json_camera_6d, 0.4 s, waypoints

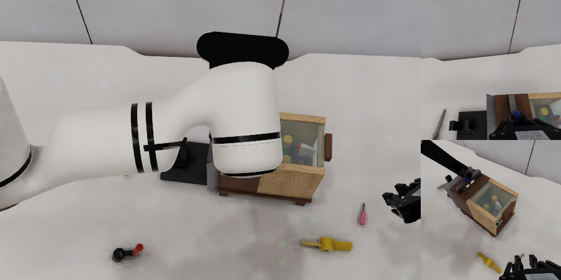R 266 78 634, -27 6 96, 83 -50 26, 19. L 51 -23 689, 6 -4 100, 99 11 -6, 10. Camera 776, 0 -46 -89
{"right": {"position": [0.266, 0.078, 0.634], "rotation": [-0.496, -0.864, -0.080, 0.826, -0.498, 0.264], "gripper": 0.019}, "left": {"position": [0.051, -0.023, 0.689], "rotation": [0.112, -0.993, -0.045, 0.992, 0.115, -0.058], "gripper": 0.010}}

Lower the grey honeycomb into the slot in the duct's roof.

{"right": {"position": [0.266, 0.078, 0.634], "rotation": [-0.498, -0.864, -0.081, 0.825, -0.500, 0.263], "gripper": 0.019}, "left": {"position": [0.051, -0.017, 0.700], "rotation": [0.110, -0.993, -0.042, 0.992, 0.112, -0.057], "gripper": 0.000}}
